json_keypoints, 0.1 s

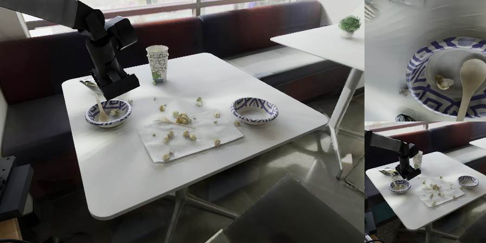R 308 237 114, 11 33 -94, -96 -22 -19, 35. Camera 318 -465 443, 24 78 -58, 95 -31 -2
{"arm": {"points": [294.9, 197.5, 226.6, 334.5, 242.6, 119.1, 281.8, 230.8, 108.8]}}

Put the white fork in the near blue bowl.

{"arm": {"points": [315.8, 186.7, 217.0, 352.7, 223.8, 105.7, 303.0, 203.7, 95.8]}}
